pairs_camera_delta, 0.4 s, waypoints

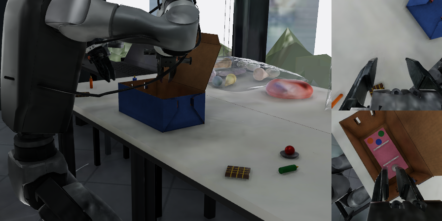R 0 -78 1056, -6 69 73, 100 1 7, 14. L -168 -99 1306, 44 89 9, -15 17 -97, 54. Camera 326, 0 -96 -27

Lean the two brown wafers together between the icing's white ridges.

R: position x=+34 y=+11 z=-66 rotation rx=-6.5 ry=+3.0 rz=+0.8 grip=+12 | L: position x=-32 y=-1 z=+19 rotation rx=+2.0 ry=-9.5 rz=+9.8 grip=+12
